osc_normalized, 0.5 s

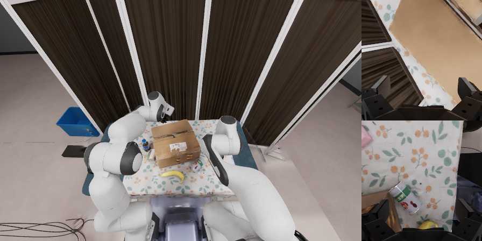R 323 -245 313, -1 0 -100, -100 -2 1, 85. L 668 74 296, 32 -18 -93, -79 49 -37, 85. Camera -105 -25 1141, 66 0 -76, -2 -100 -2

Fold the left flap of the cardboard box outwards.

[0.000, 0.000, 0.000, 0.000, 0.000, 0.000, -1.00, -0.198, -0.020, -0.090, 0.317, 0.237, -0.364, -1.00]
